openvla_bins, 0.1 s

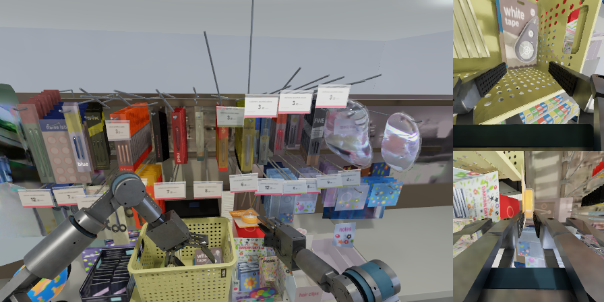R 117 239 727, -27 -5 96, 1 -100 -4, 18. L -78 354 659, 47 78 41, 87 -48 -7, 81. Base. Camera 745, 2 -94 -34

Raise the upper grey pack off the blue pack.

129 128 130 127 129 127 0 128 129 128 128 128 128 228 128 128 128
